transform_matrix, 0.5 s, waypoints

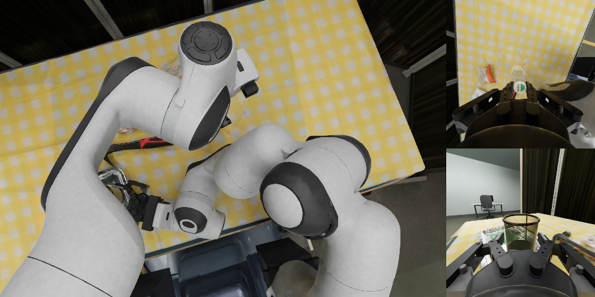R 368 216 60, 44 89 -9, 90 -44 -1, 77. L 513 -129 259, -1 1 -100, -97 -23 0, 29. Camera 324 -108 973, 13 -3 -99, -24 -97 0
right matrix: 0.045 0.898 0.438 0.368 0.079 -0.440 0.895 0.216 0.996 -0.005 -0.091 0.060; gripper: 0.077
left matrix: 0.231 -0.973 -0.007 0.513 -0.973 -0.231 0.008 -0.129 -0.010 0.005 -1.000 0.259; gripper: 0.029

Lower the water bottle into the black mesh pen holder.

right matrix: 0.045 0.898 0.437 0.368 0.080 -0.440 0.894 0.216 0.996 -0.005 -0.092 0.060; gripper: 0.055
left matrix: 0.725 -0.689 -0.006 0.456 -0.689 -0.725 0.003 0.015 -0.007 0.002 -1.000 0.302; gripper: 0.010
